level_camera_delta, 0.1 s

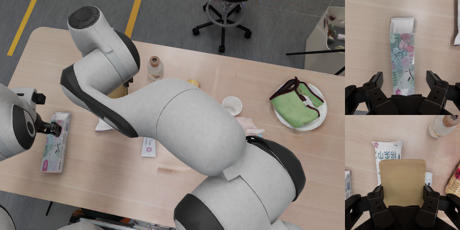R -184 800 393, 0 100 1, 100 0 6, 61. L -426 890 258, 0 100 0, 100 0 -3, 75. Camera 1010, 0 94 34, 100 0 0

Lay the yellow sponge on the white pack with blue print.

R468535505499499500501 L499500500500500500501
